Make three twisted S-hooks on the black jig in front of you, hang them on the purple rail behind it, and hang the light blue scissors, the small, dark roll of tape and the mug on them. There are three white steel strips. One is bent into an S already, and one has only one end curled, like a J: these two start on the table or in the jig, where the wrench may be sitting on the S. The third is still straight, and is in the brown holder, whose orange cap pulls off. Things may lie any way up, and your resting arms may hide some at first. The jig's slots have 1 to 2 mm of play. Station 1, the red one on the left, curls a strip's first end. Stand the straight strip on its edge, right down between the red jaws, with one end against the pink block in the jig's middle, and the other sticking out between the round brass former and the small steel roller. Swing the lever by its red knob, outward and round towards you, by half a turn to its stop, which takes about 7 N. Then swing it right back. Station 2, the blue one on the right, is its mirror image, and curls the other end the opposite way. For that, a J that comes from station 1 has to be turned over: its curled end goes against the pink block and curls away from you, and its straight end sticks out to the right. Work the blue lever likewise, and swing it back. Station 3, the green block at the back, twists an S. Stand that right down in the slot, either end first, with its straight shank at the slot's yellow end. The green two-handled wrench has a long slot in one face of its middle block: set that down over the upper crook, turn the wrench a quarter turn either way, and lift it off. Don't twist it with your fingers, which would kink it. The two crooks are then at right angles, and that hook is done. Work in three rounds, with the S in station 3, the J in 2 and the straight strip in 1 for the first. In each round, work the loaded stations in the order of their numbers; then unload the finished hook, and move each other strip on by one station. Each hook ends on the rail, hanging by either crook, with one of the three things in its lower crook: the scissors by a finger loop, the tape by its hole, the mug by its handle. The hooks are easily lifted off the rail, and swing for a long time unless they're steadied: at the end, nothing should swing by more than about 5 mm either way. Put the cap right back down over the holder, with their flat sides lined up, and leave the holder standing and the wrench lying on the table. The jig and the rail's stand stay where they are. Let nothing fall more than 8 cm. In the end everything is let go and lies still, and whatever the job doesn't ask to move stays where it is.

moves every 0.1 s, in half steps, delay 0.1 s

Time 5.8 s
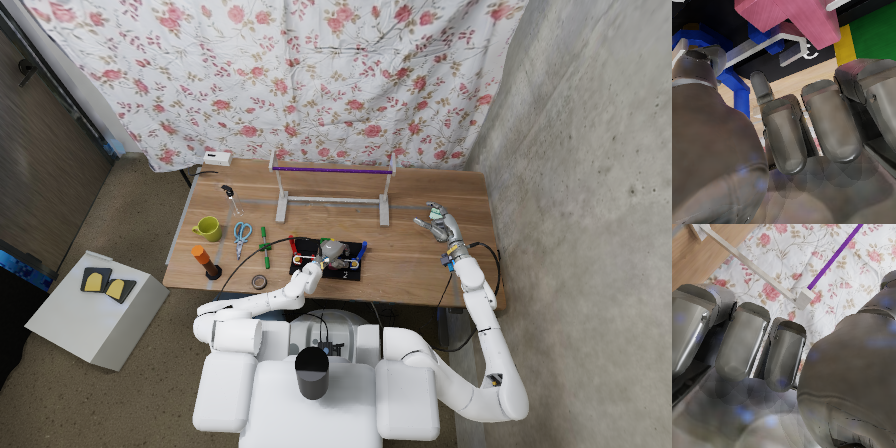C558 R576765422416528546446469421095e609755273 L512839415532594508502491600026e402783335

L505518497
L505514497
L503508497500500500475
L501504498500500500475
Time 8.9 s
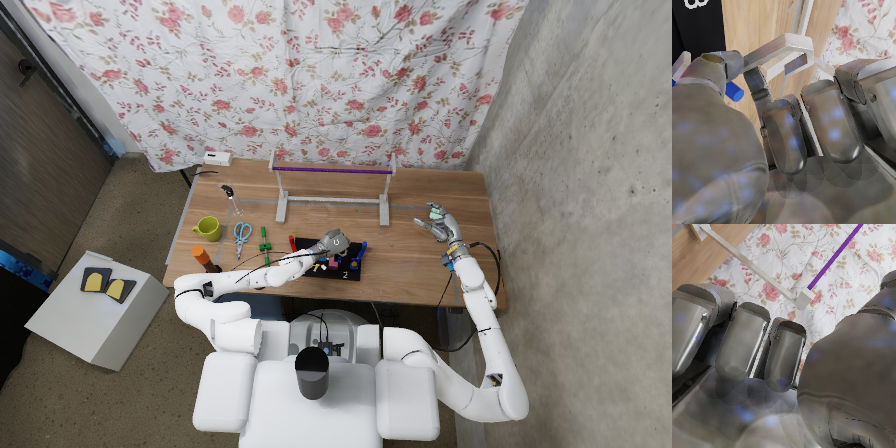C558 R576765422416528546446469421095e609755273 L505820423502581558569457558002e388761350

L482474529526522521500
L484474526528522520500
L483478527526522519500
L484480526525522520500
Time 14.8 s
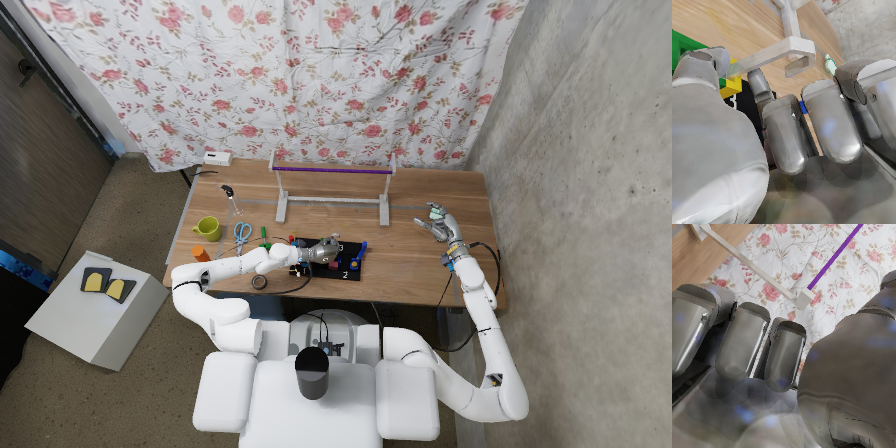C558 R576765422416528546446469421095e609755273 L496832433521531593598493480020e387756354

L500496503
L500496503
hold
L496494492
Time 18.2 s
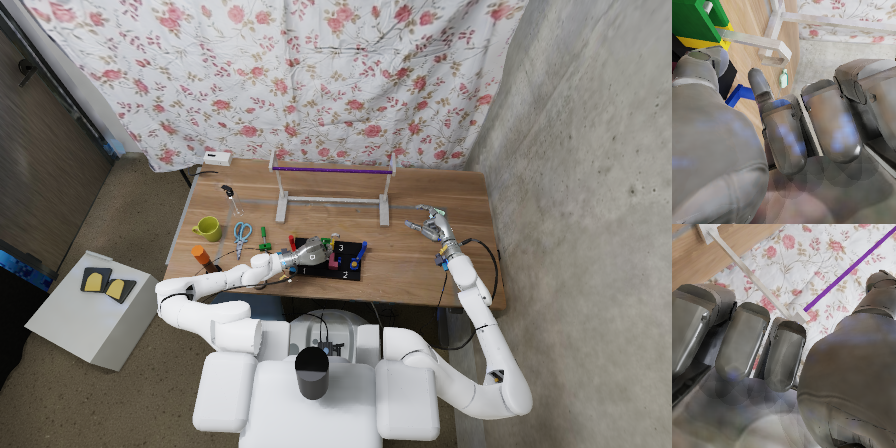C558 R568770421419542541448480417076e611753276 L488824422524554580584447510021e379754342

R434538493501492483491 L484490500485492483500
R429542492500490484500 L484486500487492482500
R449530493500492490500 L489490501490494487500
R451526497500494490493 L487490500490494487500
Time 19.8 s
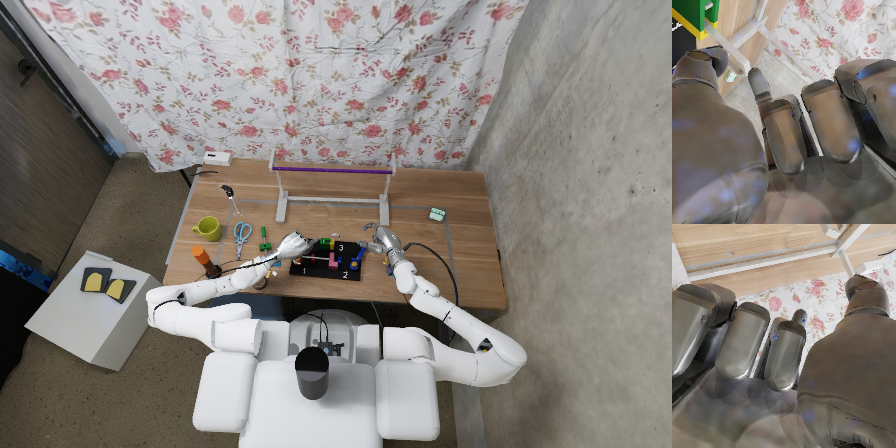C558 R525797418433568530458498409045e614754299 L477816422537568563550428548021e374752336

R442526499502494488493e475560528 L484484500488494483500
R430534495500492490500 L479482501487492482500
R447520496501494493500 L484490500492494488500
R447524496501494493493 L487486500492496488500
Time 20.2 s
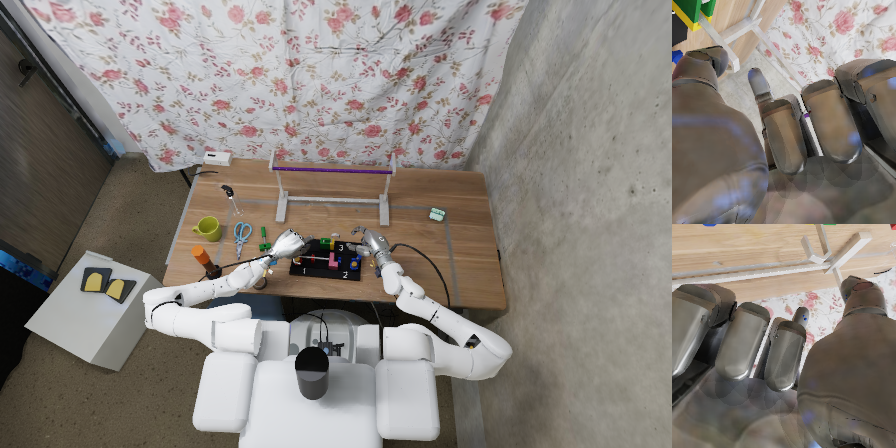C558 R515803417437573528461502408037e609764305 L474814422542569559539428557021e373751334

R440530498502494488493 L484484500487494484500
R431538493499494489500 L478480502487492482500
R451526497499494492500 L486486502492494488500
R451528497499494492495 L486488502492494488500
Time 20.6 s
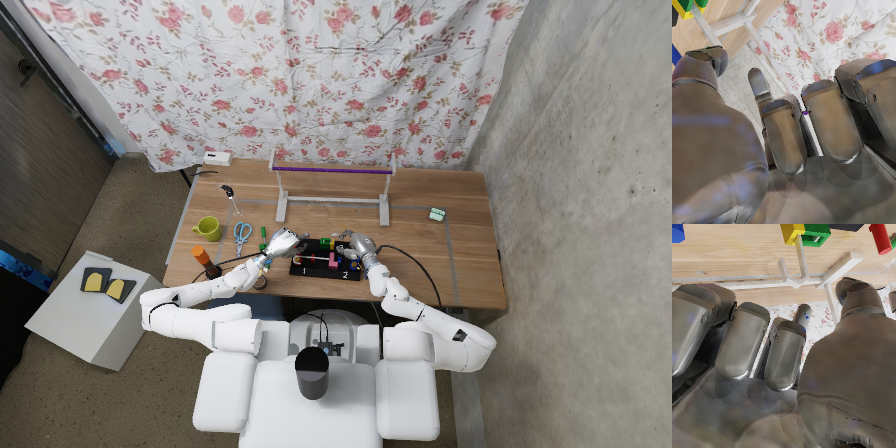C558 R504808416442577526464505407030e603772312 L471811422547569555529429564021e372749333

R448534501503494487495 L483482502487494484500
R433542494500492487500 L479480501485492483500
R453532495500494490500 L484484500492494488500e494500482
R454530496500494490500 L486486499490496487500e497502482
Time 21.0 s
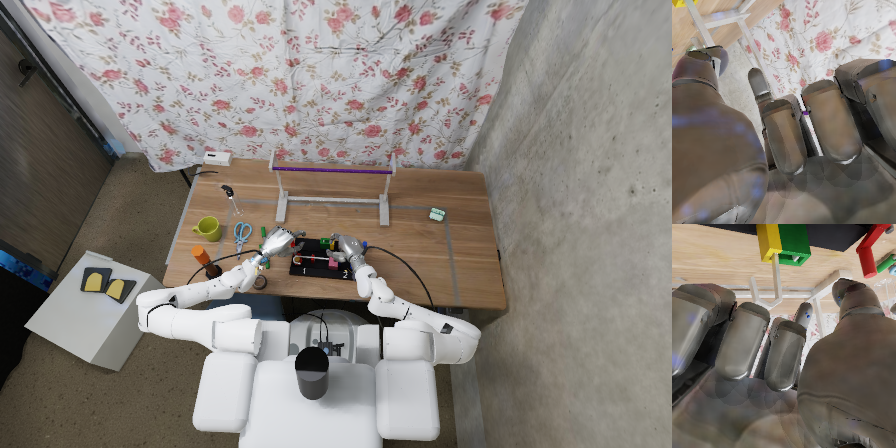C558 R494815416447581525468508406025e596778319 L468808423551569551519433572021e371748331

R449536500501494486500 L480486499485492483500
R436542497500492484500 L475486503485492483500
R454532496500494487500 L484486500492496488500
R457532499500492484500 L483484502492494488500
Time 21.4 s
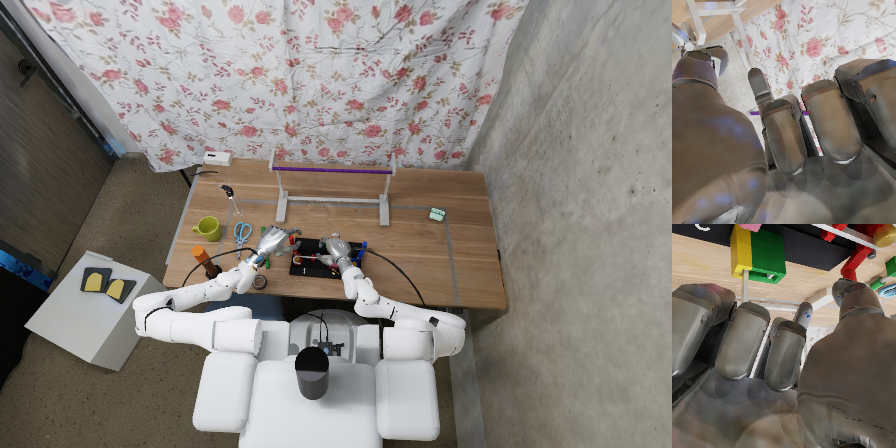C558 R483821415453585523473511404025e588782326 L464806422557568547508438578021e370747328

R450540501502492478500 L479482504488492483500
R440544501503490477500 L478478502485492480500
R452540499502488478500 L472474503480490476500
R466534504502490478500 L468470502479488472500
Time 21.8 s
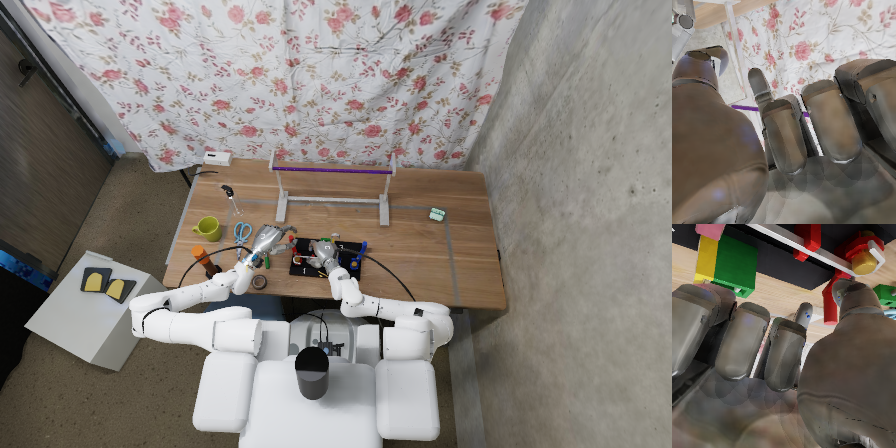C558 R473829414464591521480515403025e579784335 L460803423563565544496447585021e369744327

R487516507501494486500e475502518 L465470502479488472500e491480480
R495504503502498494500e490508497 L465470502479488472500e491478480
R505504504 L464472500477488471500
R503504500 L466474498477488471500
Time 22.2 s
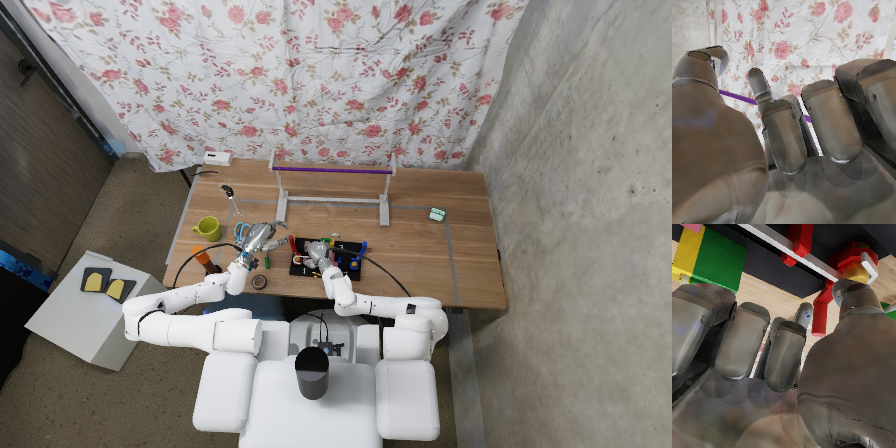C558 R470832415470593521485517403025e574784339 L453796425572557540478464591021e367740323

L465476495474488471500
L461482491471486469500
Re498510483 L457478493469484465500e496486445
Re498512480 L457476493469484465500e496482448
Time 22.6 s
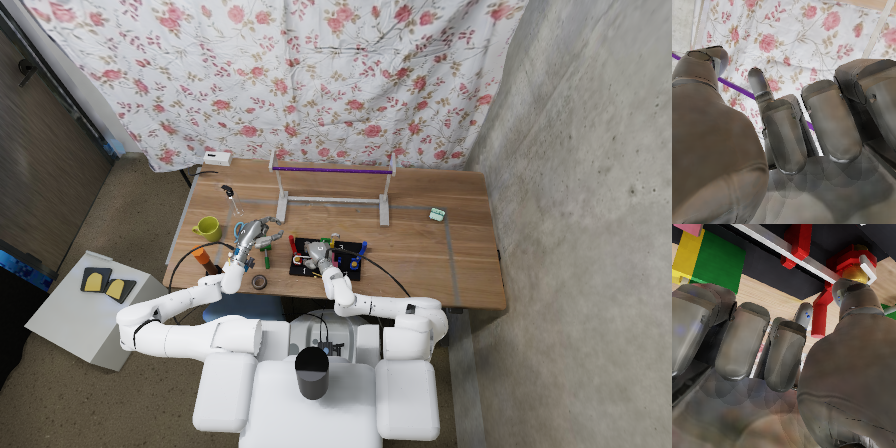C558 R470832415471593521485517403025e574784339 L447791426578549538466482592021e367739316

R500506497 L455474495468484464500
L455474495468486464500
L461476494469486465500e501532406
L460476496474484469500e507544403
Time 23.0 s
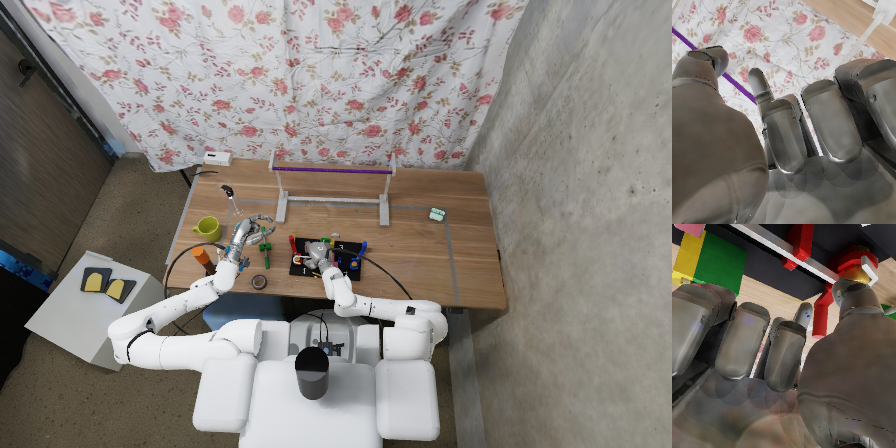C558 R470832415471593521484517403025e574785337 L440786426585538537457511589021e366737307

Re497510482 L452458502483488476500
Re496512479 L445444507491494485500
L437444511493494489500
L458466507497494495500e506506467
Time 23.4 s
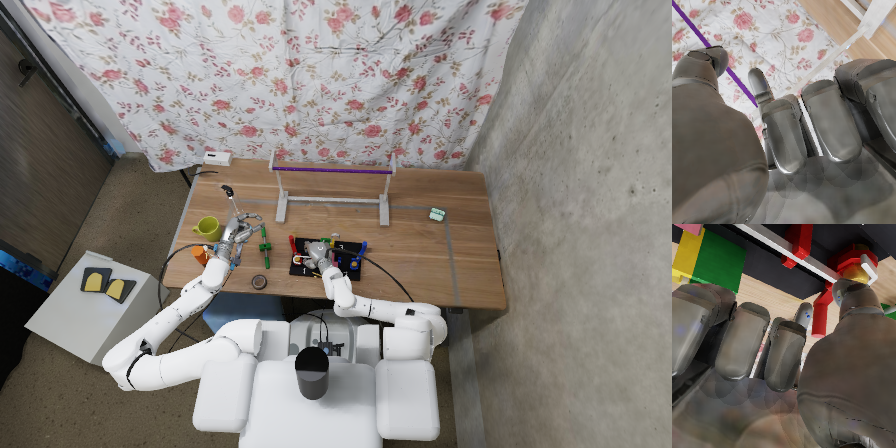C558 R470832415470593521485517403025e573787335 L430779426588529538454529584021e367742293

L459464506e507508472
L457460506
L451454509
Re497510482 L458468507
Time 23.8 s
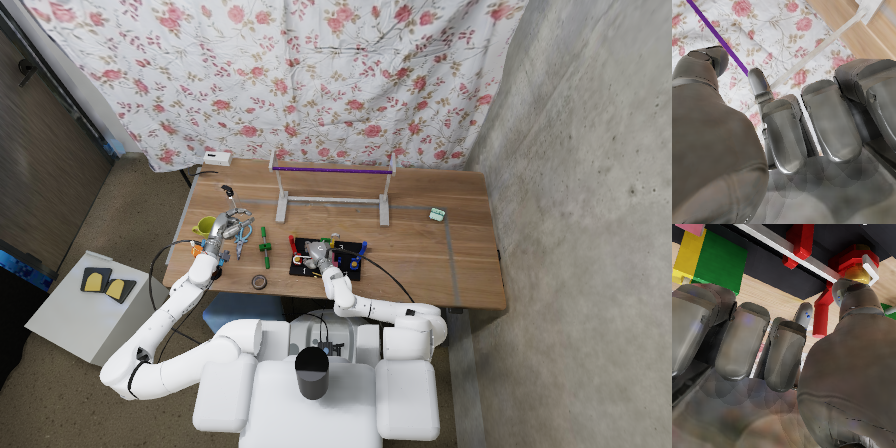C558 R470832415471593521484517403025e573787334 L422772427588528539453531583021e368742287

Re495510481 L471478505
L476482504
L479484504
L479486504
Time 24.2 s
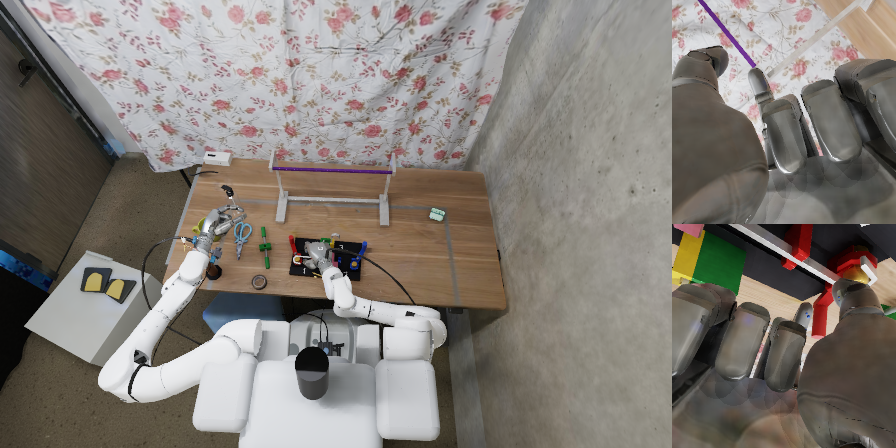C558 R470832415470593521484517403025e573788333 L417768428588528539453530583022e368742285

L485488503
L486490502
Re497508485 L486490502
Re495508483 L485490503
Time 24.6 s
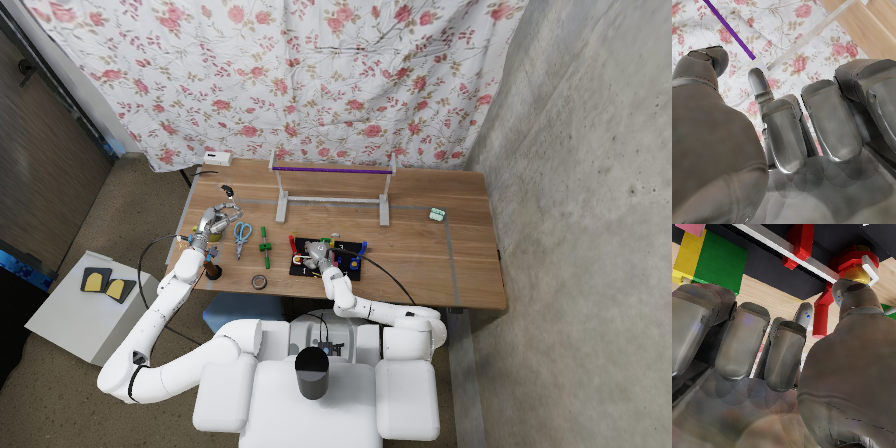C558 R470832415471593521485517403025e573788332 L414766428587528539453530583022e368741285

L487490503
L493494502
L497496500
hold
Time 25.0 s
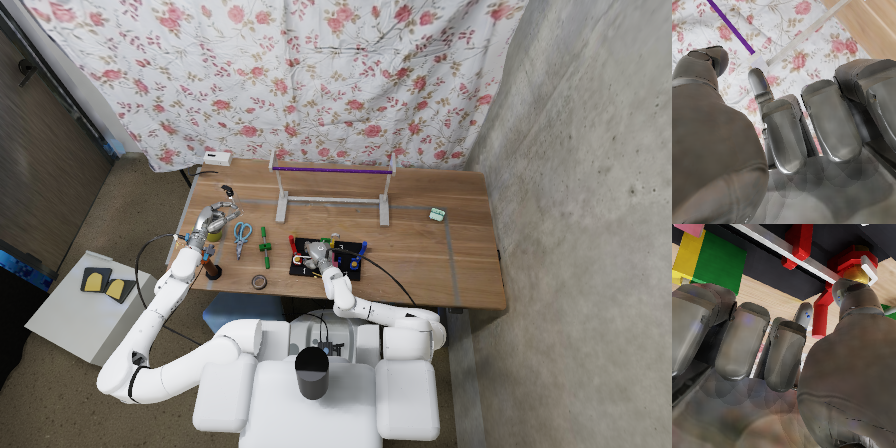C558 R470832415471593521484517403025e572789331 L412765428587528540453530583022e368741284

hold
hold
hold
hold
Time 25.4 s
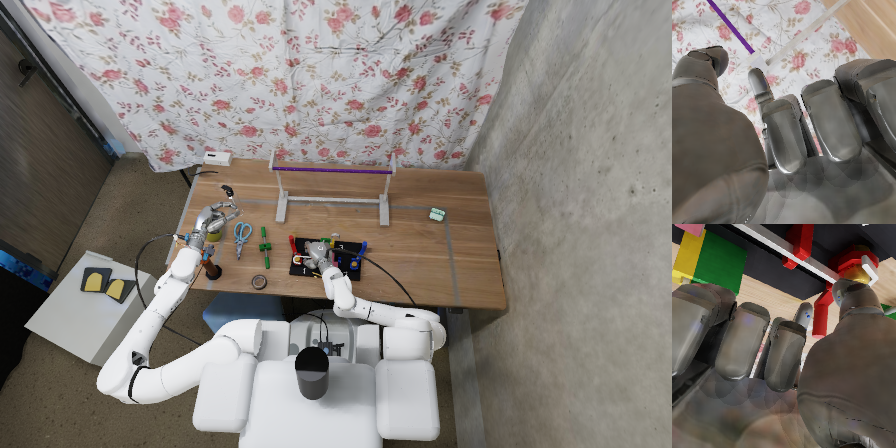C558 R470832415471593521484517403025e572789330 L412765428587528540453530583022e368741284

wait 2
R498514506497500500500
R495528509
R497530510
R499522507498502499500
R498518506
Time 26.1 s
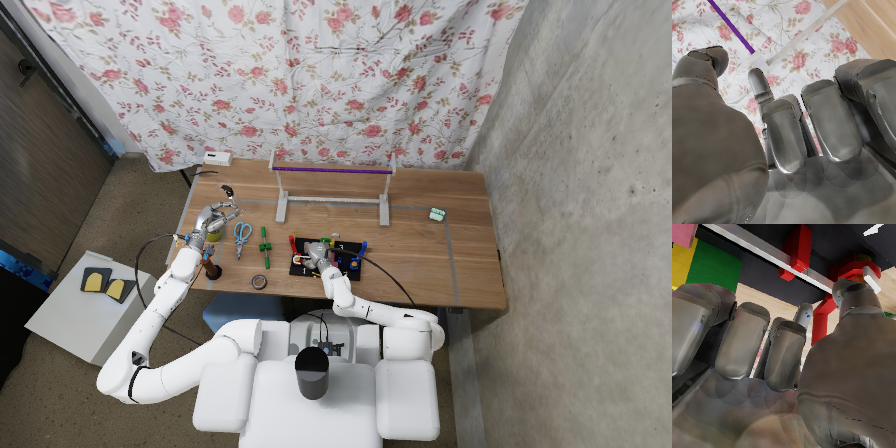C558 R469837417471594520484516402025e570790330 L412765428587528540453530583022e368741284

R496514505
R497514503
R497514503
R496516502
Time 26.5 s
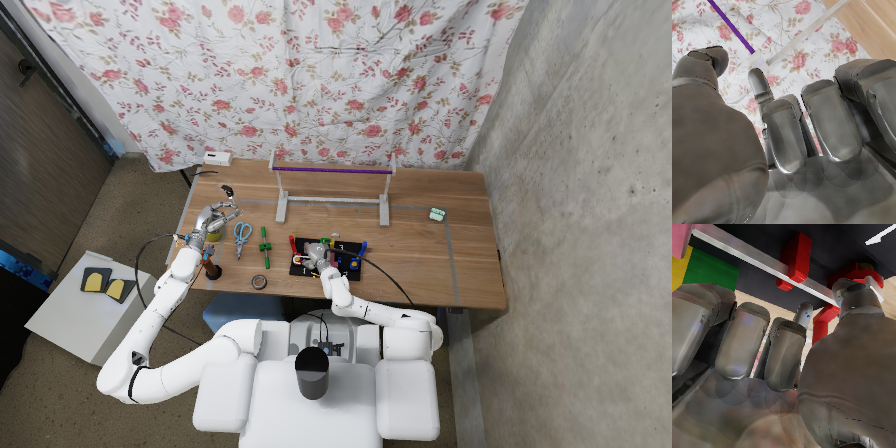C558 R469840417471594520484516403025e569791330 L412765428587528540453530583022e368741284

R495516503
R497510503
R502504501498500499477
R502500501500500500477
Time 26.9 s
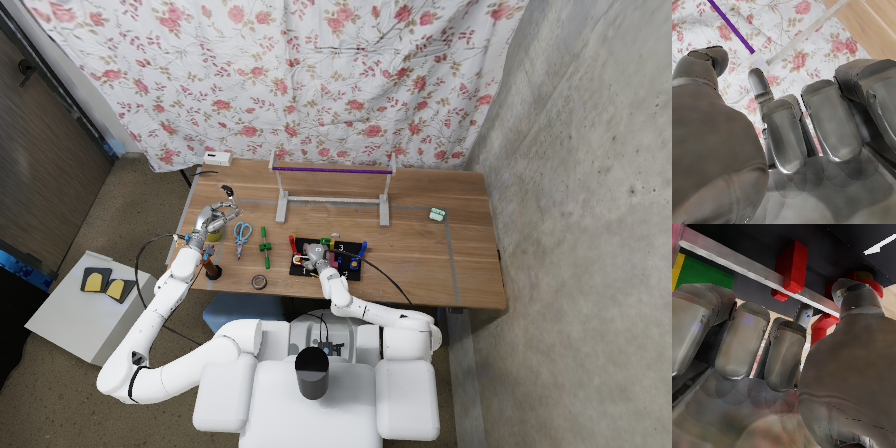C558 R468842418471594519484515402014e568791330 L412765428587528540453530583022e368741284

hold
hold
hold
hold
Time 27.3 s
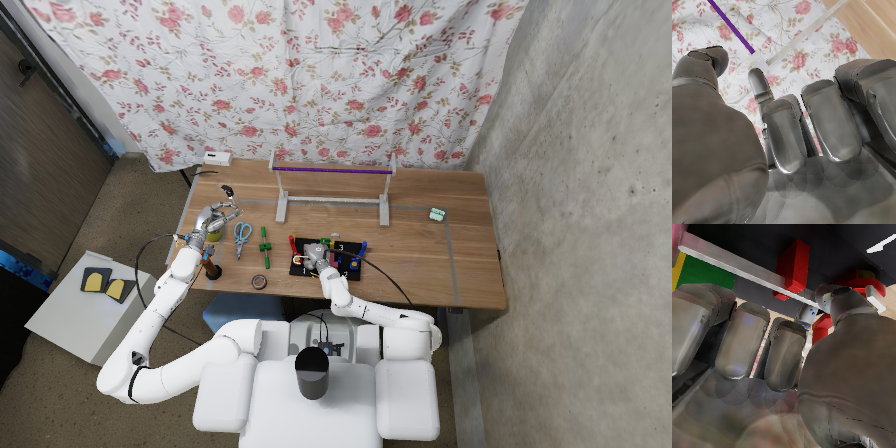C558 R468842418471594520484515402002e568791330 L412765428587528540453530583022e368741285

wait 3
R498472499 L496518505491502495500
R498442499 L492534507485504490500
R498436499512488502500 L498554509476506486500
R500448500522478502500 L508566509471508482500
R507460495527474501500 L528566507472512480500
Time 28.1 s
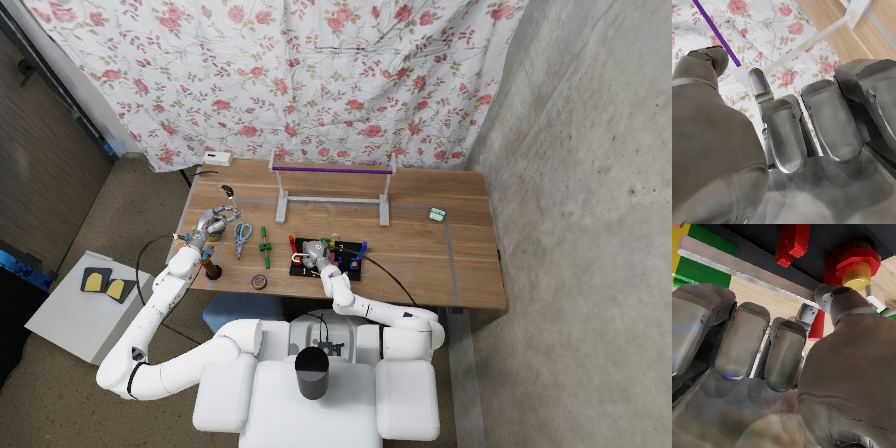C558 R468834417470593522489519402001e572789331 L412773429591525533459546579022e367740288

R506460492529472503500 L538562507472514480500
R505476491517482501500 L527540504483510489500
R506476492514484501500 L533534504486510489500e502512530
R503466487522478502500 L547538502481512482500e501516540
